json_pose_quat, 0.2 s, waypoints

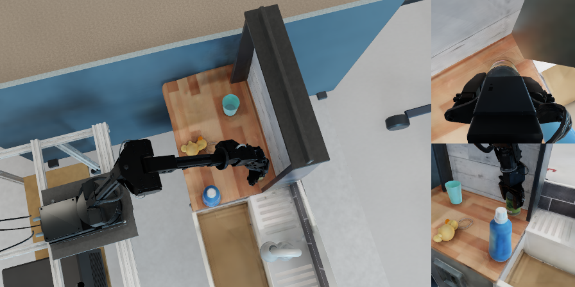R 407 -20 64, 16 -9 -98, -51 -86 -1, 43. Camera 245 -163 1109, 8 22 -97, 96 -29 1
{"arm": {"position": [0.407, -0.020, 0.064], "rotation": [0.022, 0.960, -0.265, 0.091], "gripper": 0.043}}

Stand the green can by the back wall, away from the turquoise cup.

{"arm": {"position": [0.405, -0.020, 0.049], "rotation": [0.025, 0.959, -0.269, 0.087], "gripper": 0.051}}
